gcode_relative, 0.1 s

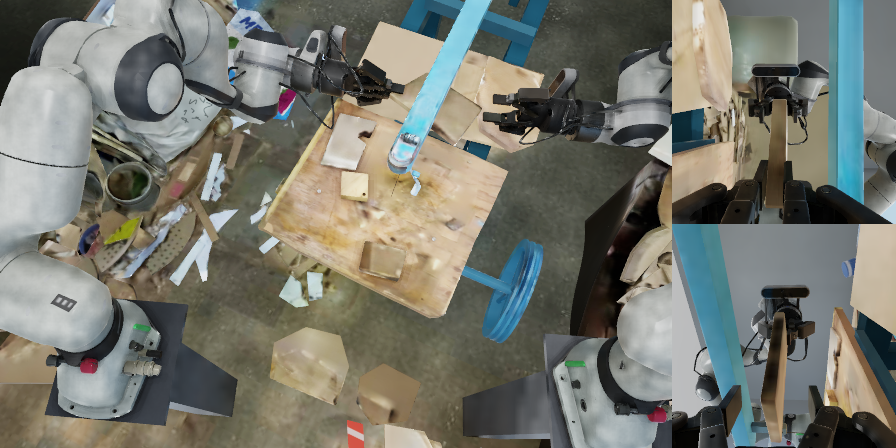R 526 -253 110, 1 100 6, 0 6 -100, 60. L 546 -51 118, -17 -99 0, 0 0 100, 16. Camera -157 29 1057, 38 3 -92, 8 -100 1

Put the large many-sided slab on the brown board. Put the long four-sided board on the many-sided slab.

T1 G91 G1 X0.0 Y0.0 Z0.0 A0.0 B0.0 C0.0 S60.4
T2 G91 G1 X0.0 Y0.0 Z0.0 A0.0 B0.0 C0.0 S0.1
